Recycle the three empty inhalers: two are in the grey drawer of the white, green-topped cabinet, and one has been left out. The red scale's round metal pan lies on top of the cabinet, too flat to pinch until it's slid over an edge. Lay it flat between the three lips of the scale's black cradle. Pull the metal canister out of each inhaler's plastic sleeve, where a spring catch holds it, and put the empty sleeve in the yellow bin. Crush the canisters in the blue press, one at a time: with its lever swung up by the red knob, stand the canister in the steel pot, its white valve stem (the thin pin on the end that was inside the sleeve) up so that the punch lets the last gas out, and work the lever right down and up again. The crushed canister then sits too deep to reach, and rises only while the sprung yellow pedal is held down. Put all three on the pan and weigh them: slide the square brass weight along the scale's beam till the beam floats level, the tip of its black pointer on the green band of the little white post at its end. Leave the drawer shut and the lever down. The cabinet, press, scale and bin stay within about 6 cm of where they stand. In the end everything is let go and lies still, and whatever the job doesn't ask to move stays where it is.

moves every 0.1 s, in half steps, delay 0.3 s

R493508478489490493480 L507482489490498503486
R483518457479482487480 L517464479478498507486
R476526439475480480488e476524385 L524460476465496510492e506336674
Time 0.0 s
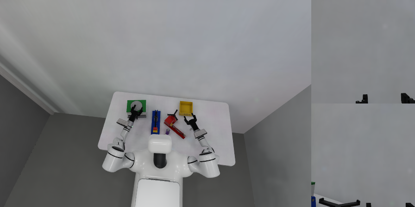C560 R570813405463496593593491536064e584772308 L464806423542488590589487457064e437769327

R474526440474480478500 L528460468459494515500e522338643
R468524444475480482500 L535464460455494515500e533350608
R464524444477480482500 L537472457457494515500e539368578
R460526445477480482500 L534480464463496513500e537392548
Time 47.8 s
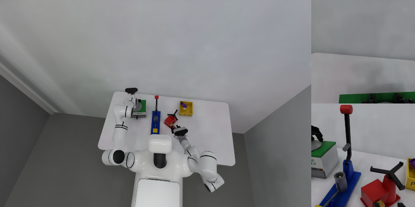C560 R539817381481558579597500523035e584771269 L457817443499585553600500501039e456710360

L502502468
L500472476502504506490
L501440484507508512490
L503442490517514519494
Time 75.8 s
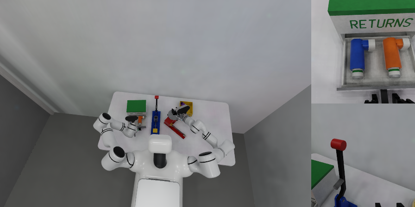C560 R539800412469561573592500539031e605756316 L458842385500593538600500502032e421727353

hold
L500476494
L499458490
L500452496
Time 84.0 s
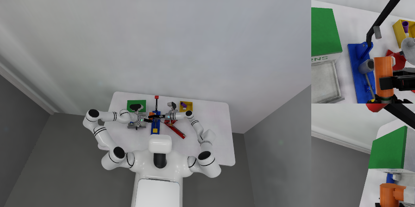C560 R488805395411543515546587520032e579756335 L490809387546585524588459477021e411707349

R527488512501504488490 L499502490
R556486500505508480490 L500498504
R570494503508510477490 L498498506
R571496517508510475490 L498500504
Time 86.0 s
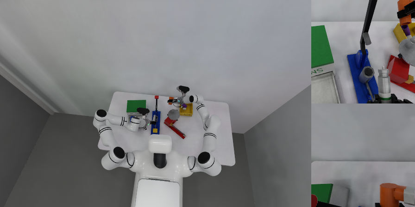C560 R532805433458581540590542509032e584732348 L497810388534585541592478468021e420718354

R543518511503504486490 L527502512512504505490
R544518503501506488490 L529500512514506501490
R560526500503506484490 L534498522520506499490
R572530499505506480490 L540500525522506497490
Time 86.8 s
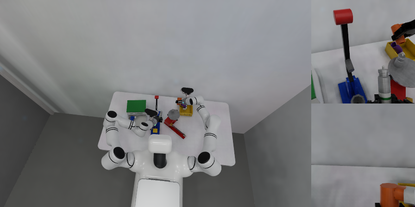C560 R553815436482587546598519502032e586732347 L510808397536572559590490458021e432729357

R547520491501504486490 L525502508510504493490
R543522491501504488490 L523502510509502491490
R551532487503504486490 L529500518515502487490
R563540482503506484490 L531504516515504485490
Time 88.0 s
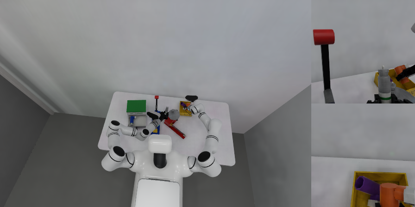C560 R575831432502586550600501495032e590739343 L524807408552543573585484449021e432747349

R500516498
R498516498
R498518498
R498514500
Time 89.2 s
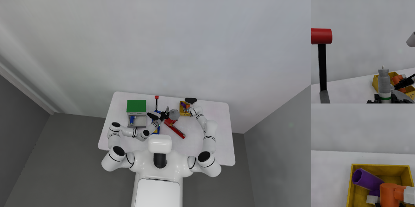C560 R575839431503586550600499494033e585743343 L525807409553541574584483449021e433750348

hold
hold
R499472492
R497444484
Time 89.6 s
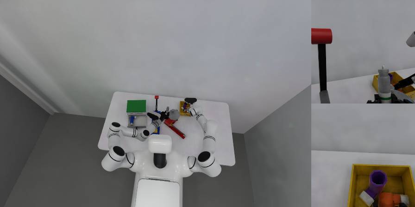C560 R575839431503586550600500494041e586743343 L525807409553541574584483449021e433750348

R505428484500496498500
R511458489
R497460490500492504500
R477450482499486510500
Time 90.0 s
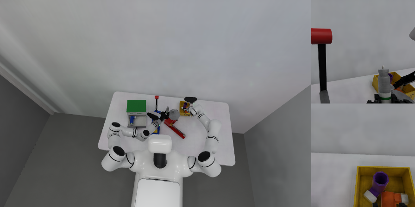C560 R573831429502587550600501495041e591739342 L525807409553541574584483449021e433750348

R473438486501486510500
R471442484501484510500
R463444482499480512500
R465452482499482512500
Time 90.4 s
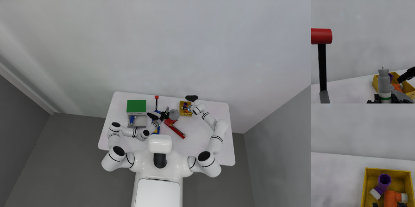C560 R569820426493587549600506504041e600732340 L525807409553541574584483449021e433750348

R463452482499482512500
R459452481499480514500
R461456485499482512500e509500491
R461462481499482512500
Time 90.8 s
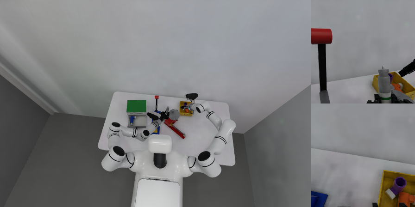C560 R561810423480586547598513517041e604728338 L525807409553541574584483449021e433750348

R450462477497478514500
R454466479497482512500
R455464483499482512500
R446464478499478514500
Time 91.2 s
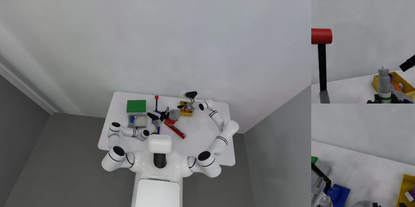C560 R550800418463583541591523534041e606727336 L525807409553541574584483449021e433750348

R450468479499482512500
R445478480499480512500
R436480478499478512500
R443484480499482512500
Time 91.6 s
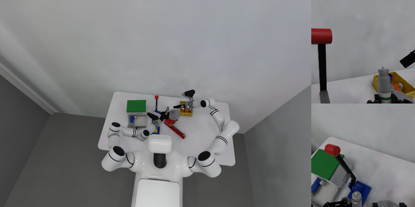C560 R540793414451580535583531546041e605728337 L525807409553541574584483449021e433750348

R452512497498490506500
R457542513
R461542511
R470532508
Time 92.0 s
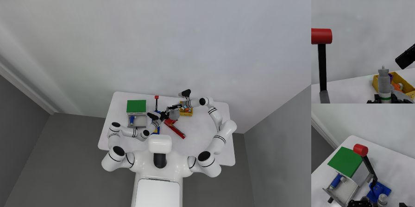C560 R530791411442576529575536555041e602729339 L525807409553541574584483449021e433750348

R486516505502500500469
R494508500500500500469
R500502500500500500481
R498502498500500500489
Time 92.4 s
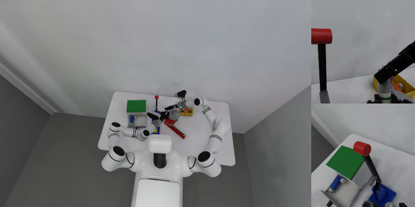C560 R524798413442576528574537556035e596733342 L525807409553541574584483449021e433750348

R500502498500500500489
R500500498498500500489
L500500500500500500519
L500500500500500500519
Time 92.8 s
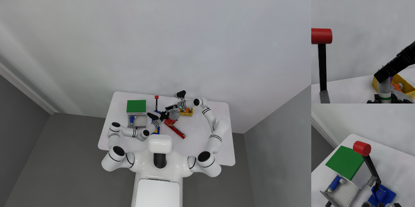C560 R524798414442576528575536556021e596733342 L525807409553541574584483449021e433750347

L498500500500500500514
hold
hold
hold
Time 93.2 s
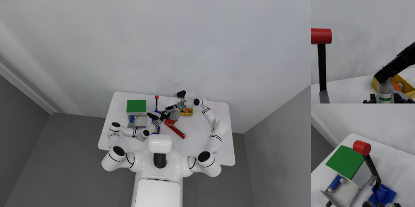C560 R524798413442576528575537555021e595733342 L525807409553541574584483449037e433750347

hold
L483490479
L467480456
L461480455
L451490459500504506500
L441500460499510510500
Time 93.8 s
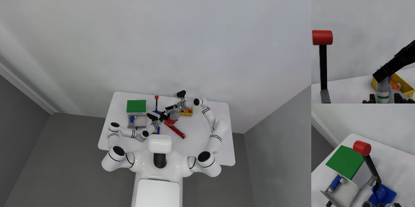C560 R524798413442576528575537555021e595733342 L524805405554541574584482449039e430749347

L440504466499508510500
R476514496508498493490 L440508468499508510500
R451526493515496487490 L439514464497512510500
R441526490517492487490 L440514470497512512500
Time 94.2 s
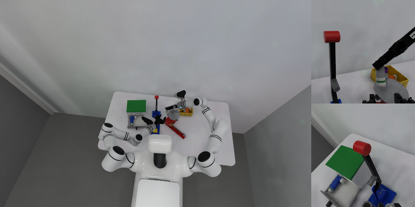C560 R524798413442576528575537555021e595733342 L514803396555543571582485445039e420746345

R443524494519492485490 L440514470499510512500e457454489
R441526492519494483490 L440514466499512512500
R441524490519492485490 L442514468499512512500
R441526492519490485490e457520509 L440512468499510512500
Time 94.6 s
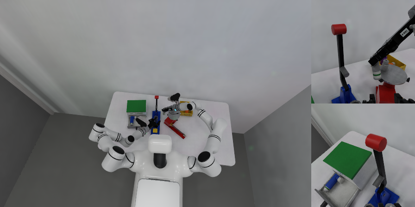C560 R515803412448578534576525559021e593734343 L503806389558549566579489439039e409738341

R441528492517492485490e450528507 L440514466497512512500
R443528490515494487490 L444514470497510510500
R463516492509494491490 L461510483501506508500
R484512495504496498490 L471508482498506506500
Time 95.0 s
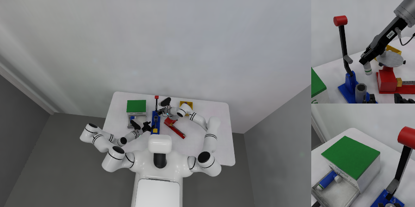C560 R503810411457579543576506564021e585736346 L491809380559555559573495432039e401730337

R498512502 L473508482498506506500
R500514500 L471508484498506506500
R498510500 L477506486498504504500
R498508500502500498490 L479506491500504506500
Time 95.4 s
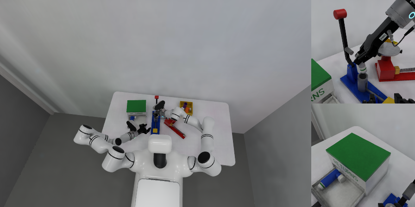C560 R498813410458579545575501567021e579739347 L484810377559558556570497429039e396725333

R500508500 L483506491
R500506500 L485506491498502502500
R500506502 L485506491498502504500
R500506502 L483504493
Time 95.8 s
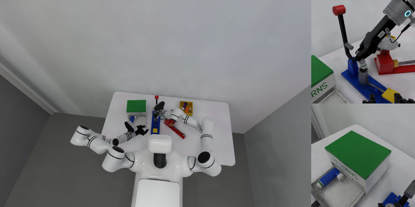C560 R498815410459579546575500566021e579740346 L480811374559560554568499427039e394722331

R500506500 L487504493500502502500
L494504496
L496502500
hold
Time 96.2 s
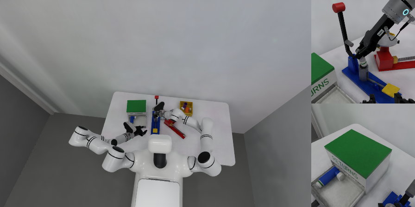C560 R498816410459579546575500566021e578741346 L478811372559561553567499425039e393721329

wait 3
R500506502500500498490
R498512502498498494490
R494510502
R492504505502500502490
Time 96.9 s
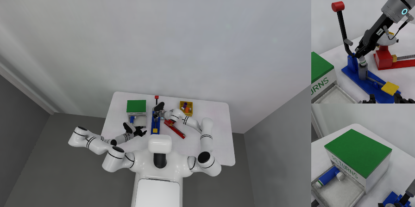C560 R498817410460579546575500566021e578741346 L477812372559561552566500425039e393720329

R498504500511500509490
R504506494515500515490
R509510489517500517490
R511510487519500519490
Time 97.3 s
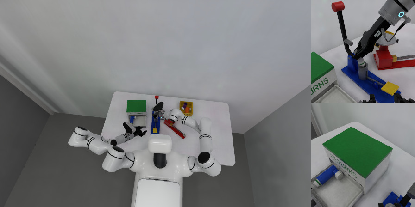C560 R497818411460579547574498567021e577742345 L477812372559561552566500425039e393720329

R511514487519500519490
R511518487515502517490
R505514492509502509490
R504516496
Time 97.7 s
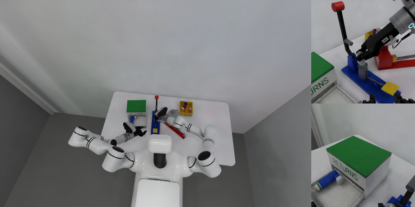C560 R499820409449564558574498567021e585753335 L477812372559561552566500425039e393720329

R502518498
R502516498
R502516498
R502518498
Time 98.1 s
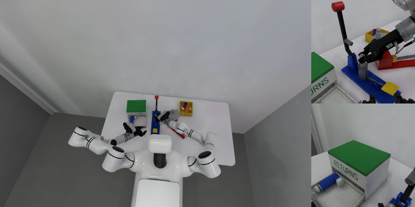C560 R499822408447559561574499567021e587759328 L477812372559561552566500425039e393720329

R502518498
R502512498
R502506498
R502504498
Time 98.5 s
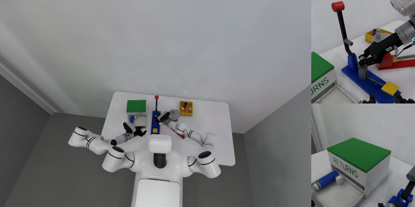C560 R499825408447559561575499567021e586760328 L477812372559561552566500425039e393720329

R502504498
R502504498
R502504498
R502502500
R502502500
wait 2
R502502498498500500515 L510488525496492502511
R502502498498500500515 L519474551494482502511
R498496502500500500511 L532462560494480500506
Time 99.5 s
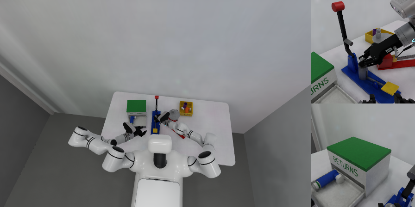C560 R499826408447559561575499567021e585761328 L477812372559561552566500425039e393720330

R498494504 L526478530496490500500
R498494504 L526476532496490500500
R498496502 L527474542492482503500
L536460556496480502500
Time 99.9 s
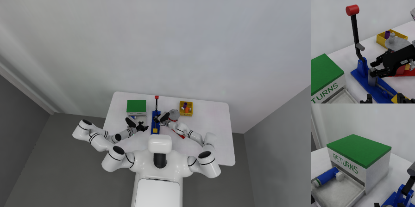C560 R500827407447560560575499567035e585760328 L480807382552564557575499433049e400716339

L528474530498490500500
R525474482500502500500 L533466542496484502500
R550450463500504500500 L537454566490470503500
R563454476500510500500 L549440573494476502500
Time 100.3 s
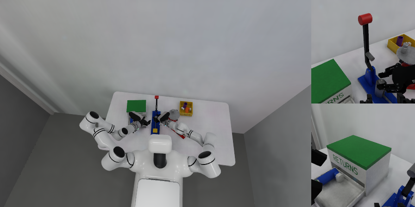C560 R499826408447560560575499567035e586760327 L484802391543567560582498443049e410709348

R564468494500514500500 L540454557494480504500e593426518
R560470500500514500500 L536458552494478502500e591434508
R536484500500508498500 L528472530498488502500
R536482502500508498500e513504479 L526474530498490502500
